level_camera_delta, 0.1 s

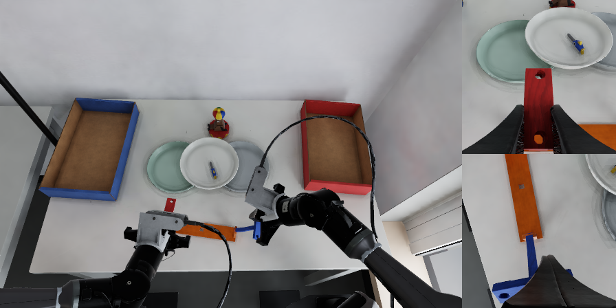R 83 700 211, -44 89 13, 34 3 94, 0. L -132 705 206, 11 60 79, 99 -1 -14, 24. Camera 850, 3 87 48, 100 -3 0

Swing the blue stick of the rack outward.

R508499502503501499500 L499502499499500501476
